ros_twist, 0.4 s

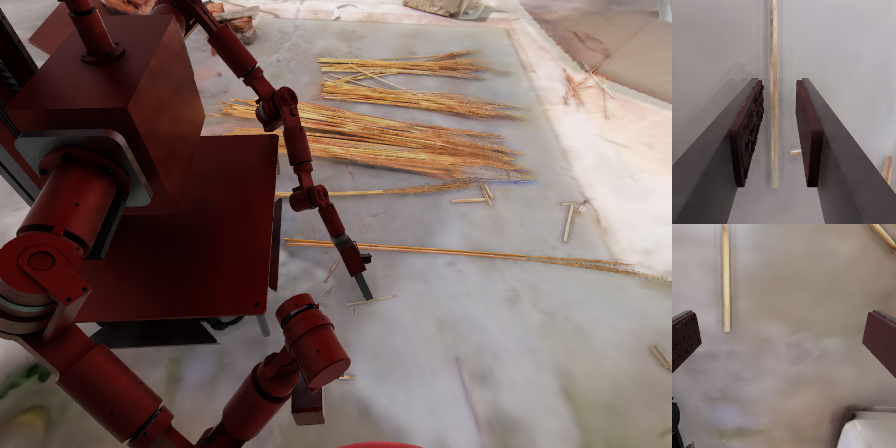R 322 -414 218, 3 -2 -100, 1 -100 2, 94. L 460 -118 23, 39 -55 -74, 12 -77 63, 17. Camera 352 -623 951, 3 63 -78, 100 -5 0

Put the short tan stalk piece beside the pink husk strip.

right_twist: {linear: {x: 0.000, y: 0.000, z: 0.000}, angular: {x: 0.00, y: 0.00, z: 0.00}}
right_gripper: {position: 0.094}
left_twist: {linear: {x: -0.010, y: 0.008, z: 0.025}, angular: {x: -0.01, y: 0.01, z: 0.00}}
left_gripper: {position: 0.017}
